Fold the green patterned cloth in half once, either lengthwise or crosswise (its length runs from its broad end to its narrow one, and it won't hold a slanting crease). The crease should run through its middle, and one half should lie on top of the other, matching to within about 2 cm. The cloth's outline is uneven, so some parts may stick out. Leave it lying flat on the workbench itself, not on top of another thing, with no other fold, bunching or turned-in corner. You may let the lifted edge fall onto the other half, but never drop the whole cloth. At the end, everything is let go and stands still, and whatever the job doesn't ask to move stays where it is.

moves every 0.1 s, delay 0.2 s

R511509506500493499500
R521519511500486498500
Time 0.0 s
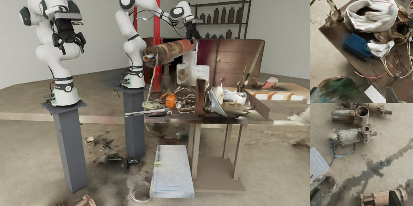C520 R403532497534589468430501428089e305481612 L584533673531589466428499431089e444457695

R524520512500485497500
R530525515501481495500
R533526516501479495500
R530523513501481495500
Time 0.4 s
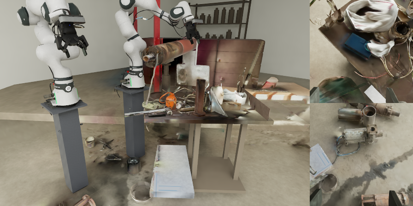C520 R407536499537589472437501422089e303480608 L584533673531589466428499431089e444457695

R532524514502481495500
R534526514501479495500
R530522512501482496500
R531525514501481496500
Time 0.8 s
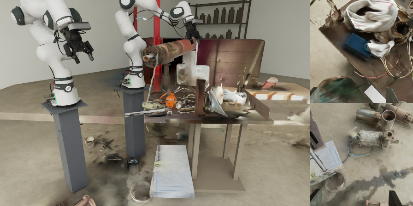C520 R416543504545587480453503412089e300478600 L584533673531589466428499431089e444457695

R533526515501480495500
R529523512501482496500
R529525515501481496500
R530527516501480496500
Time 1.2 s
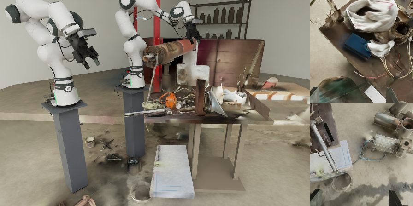C520 R424551508551586489471505404089e299474589 L584533673531589466428499431089e444457695

R527524514501482496500
R527527517501482496500
R527528519500481496500
R525525517500483496500
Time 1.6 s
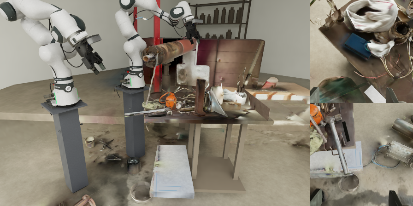C520 R432558514554584500490507401089e300470575 L584533673531589466428499431089e444457695

R524528519500482496500
R524529521500481496500
R522527519500482496500
R523528521500482496500
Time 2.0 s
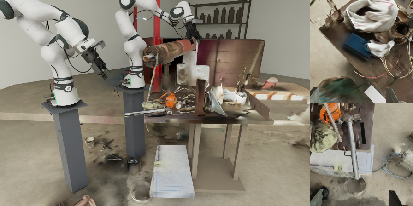C520 R439566521556582511508508401089e304468561 L584533673531589466428499431089e444457695

R524528521499482496500
R523526519499483496500
R523528520499482496500
R523529521498482496500
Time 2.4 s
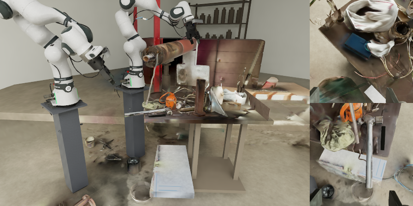C520 R444574529556579523527509404089e311467547 L584533673531589466428499431089e444457695

R522527519498483496500
R523528520498482496500
R523529521499482496500
R522528519499483496500
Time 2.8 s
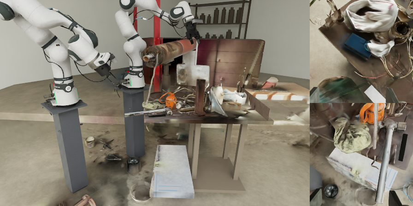C520 R450583538554577534545508411089e320469532 L584533673531589466428499431089e444457695

R523528520499483496500
R525529522499482495500
R524526521499483495500
R525526524500482494500
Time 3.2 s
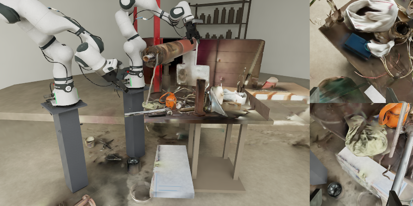C520 R455592546548576543560507420089e333472521 L584533673531589466428499431089e444457695

R525525524501482494500
R524524522501483494500
R519517515501488495500
R517515513501489495500
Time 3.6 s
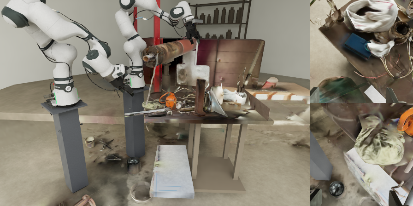C520 R461600553542575551574505432089e346477512 L584533673531589466428499431089e444457695

R514513510501490496500
R513513510501490496500
R512512509501491497500
R510510508501492497500
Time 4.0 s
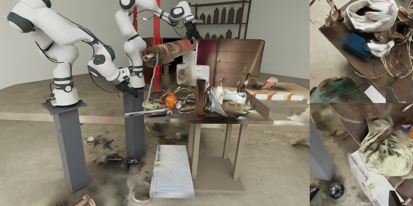C520 R465605558539574555580503440089e354482508 L584533673531589466428499431089e444457695

R509509507501493498500
R507508506501493498500
R507508506500493498500
R507509505500493498500
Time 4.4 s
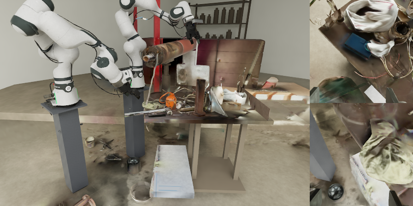C520 R467607561537573557583501445089e358485505 L584533673531589466428499431089e444457695

R506508504500494499500
R504506502501495499500
R503504500501496499500
R502503499501496499500
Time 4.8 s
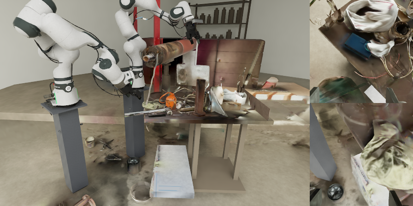C520 R469609563535573559585501448089e360487504 L584533673531589466428499431089e444457695

R502502499500497499500
R502502499500497499500
R502502499
hold
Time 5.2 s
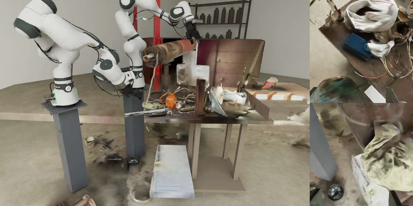C520 R469609563535573559586500449089e361487504 L584533673531589466428499431089e444457695

hold
hold
hold
hold
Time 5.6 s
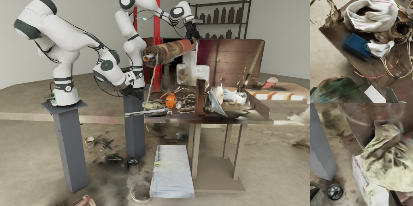C520 R469610562534572560587500451089e362488503 L584533673531589466428499431089e444457695

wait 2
R513503502500497500500
R527507504500493500500
R532507505500493500500
R539509506500492500500
R538509505501493500500
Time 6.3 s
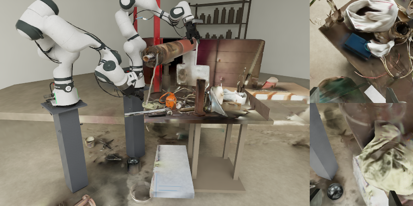C520 R472611563532573561589500454089e365490503 L584533673531589466428499431089e444457695

R536508503501493500500
R528506501501495500500
R524505499501496500500
R520505498501497500500
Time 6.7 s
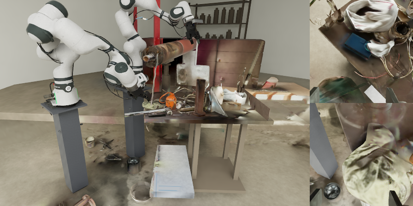C520 R482613564526573563592500461089e375494504 L584533673531589466428499431089e444457695

R518504497501497500500
R516503498
R515502498501498499500
R514501499501498499500
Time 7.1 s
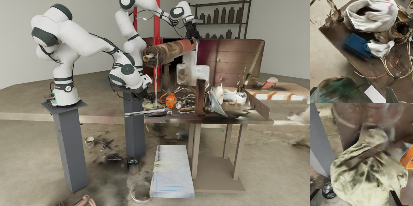C520 R488615563524573564594500465089e379497503 L584533673531589466428499431089e444457695

R513501499501498500500
R513501499501498500500
R511501499
R509500500e503509497
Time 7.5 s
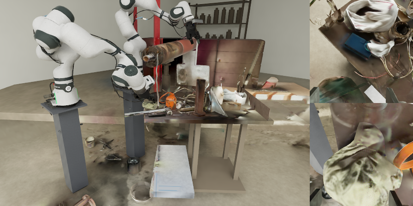C520 R491616563522572565594501467089e382499503 L584533673531589466428499431089e444457695

R506499500e501507497
R504498500
R503497500
R503496500
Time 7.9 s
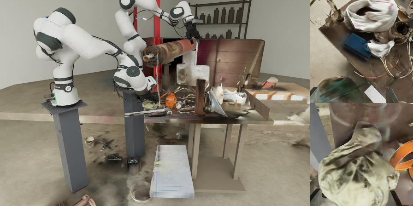C520 R492617562522572565595500469089e383501503 L584533673531589466428499431089e444457695

R502496500
R502496501
R501496501
R501497502
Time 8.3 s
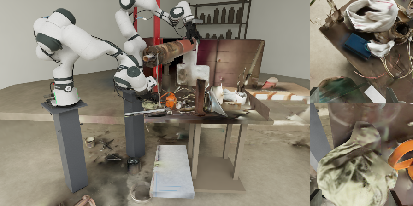C520 R493617562522572565595500468089e383502502 L584533673531589466428499431089e444457695

R500498501
hold
hold
hold
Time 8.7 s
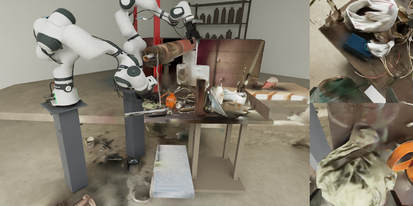C520 R493616562522572566595501468089e383502502 L584533673531589466428499431089e444457695

R499507503
R500514507
R500521508
R500526507
R503528504
R506527502e510521497
R508521500497501498500e508518497
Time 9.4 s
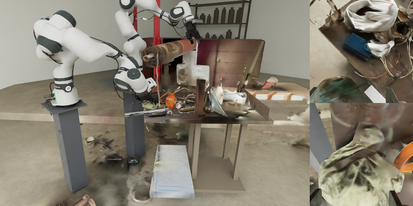C520 R492620565520571567595502469089e384505501 L584533673531589466428499431089e444457695

R512515500498499498500
R514511500498498498500
R515508499498497499500
R514507501498495499500
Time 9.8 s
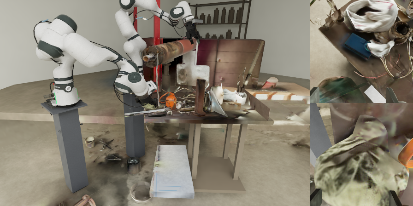C520 R492624565520572567595501470089e385509500 L584533673531589466428499431089e444457695

R514506501498494500500e512513503
R513506501499493500500e512515502
R512505501500495500500
R510505502
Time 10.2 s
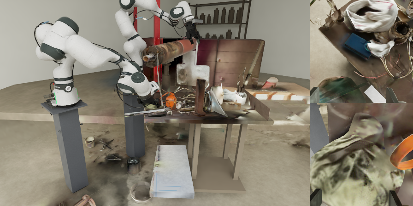C520 R495625565518572567597500474089e387512500 L584533673531589466428499431089e444457695

R507505503
R505504504
R504503504
R503502503
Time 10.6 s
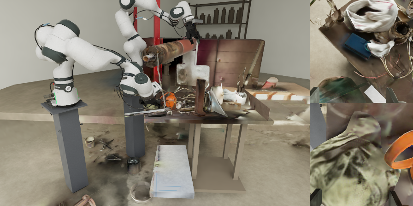C520 R497626564516572568597501476089e388515500 L584533673531589466428499431089e444457695

R503502503
R502502502
R500502500
R499502499
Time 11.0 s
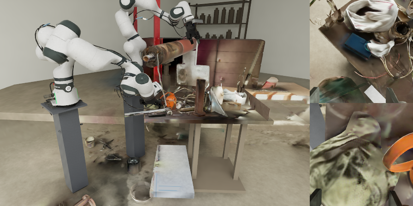C520 R498626565516572568597501477089e389515500 L584533673531589466428499431089e444457695

R499502498
R499502498
R499502498
R499501498
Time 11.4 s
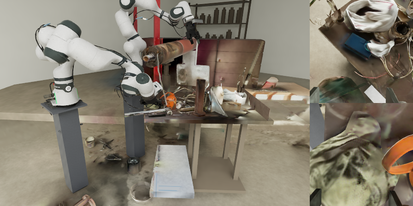C520 R498626565515572568597501477089e389516501 L584533673531589466428499431089e444457695

hold
hold
hold
hold
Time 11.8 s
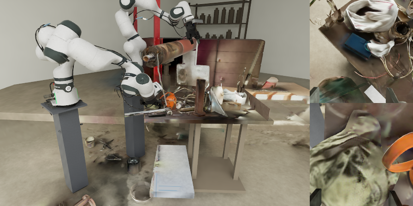C520 R498626565515572568597501477089e389516501 L584533673531589466428499431089e444457695

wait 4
R497493504500501500500
R494486508
R494489508
R495492508
R497496506e493502495
R498499504e493506494
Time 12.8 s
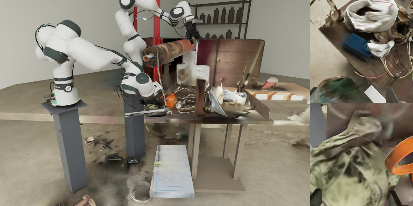C520 R497626566515572568598501478089e389515501 L584533673531589466428499431089e444457695

R499502504500503499500
R500501504500503499500
R500500504500504499500
R501499503500504499500
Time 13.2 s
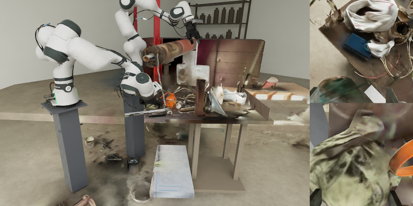C520 R497626566514573567598501479089e389515501 L584533673531589466428499431089e444457695

R501499503501504499500
R501498503501503499500
R501498503501503499500
R501498504501503499500
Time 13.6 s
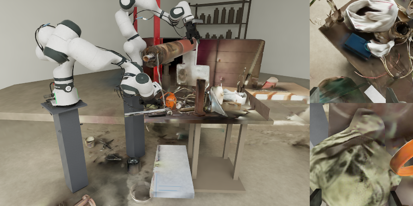C520 R497627566514573567598501479089e389515500 L584533673531589466428499431089e444457695

R501497504
R501497503
R501497502
R502497501
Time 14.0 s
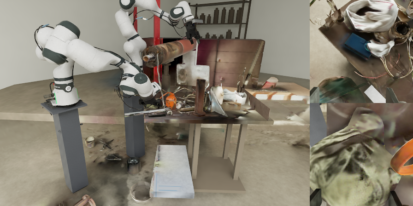C520 R496627567516573567597500476089e388516500 L584533673531589466428499431089e444457695

R502498500
hold
hold
hold
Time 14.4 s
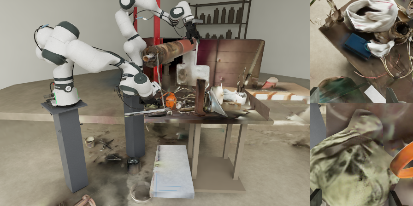C520 R497626568517572567597500476089e388517499 L584533673531589466428499431089e444457695

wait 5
R499492499
R499484499
R497484504500502502500
R494486508500504504500
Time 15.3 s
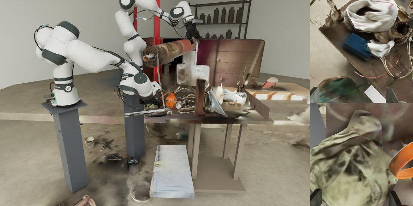C520 R497626568517572567597499475089e388517499 L584533673531589466428499431089e444457695

R491492508499503504500
R491496507499502503500e495496499
R492500504e496500498
R494503502
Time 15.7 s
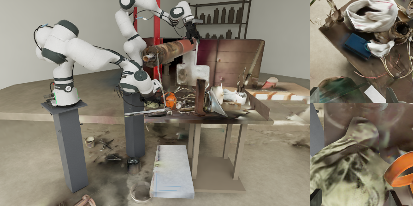C520 R498622569518572567596502473089e387516499 L584533673531589466428499431089e444457695

R495506502
R496507502
R496510502
R497512502
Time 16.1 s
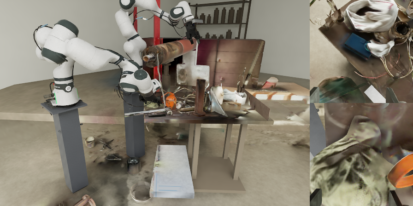C520 R497623570517573566596502472089e387515499 L584533673531589466428499431089e444457695

R497512502e497516494
R498510502e497514495
R499507502
R500505501
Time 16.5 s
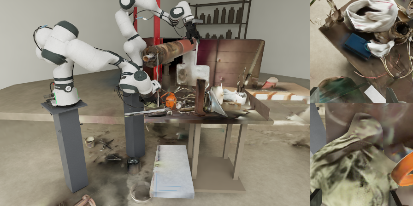C520 R496625570517573566596503473089e387517499 L584533673531589466428499431089e444457695

R500503501
R500503501
R500502501
R500502501
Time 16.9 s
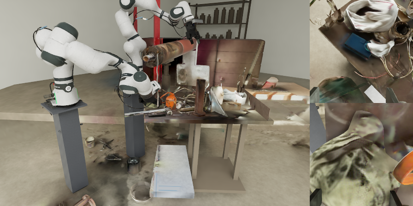C520 R496626570517573566596502472089e386518498 L584533673531589466428499431089e444457695

hold
hold
hold
hold
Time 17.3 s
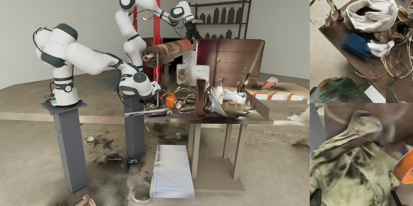C520 R496626570518572567596503472089e386520498 L584533673531589466428499431089e444457695

hold
hold
hold
hold
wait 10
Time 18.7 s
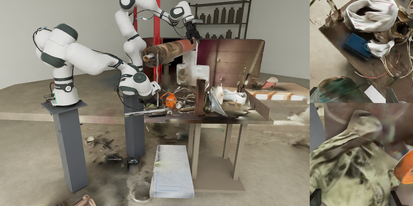C520 R496626570518572567596503472089e386520498 L584533673531589466428499431089e444457695

hold
hold
hold
hold
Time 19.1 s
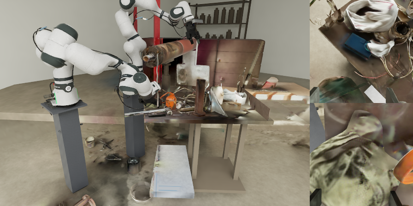C520 R496626570518572567596503472089e386520498 L584533673531589466428499431089e444457695

hold
hold
hold
hold
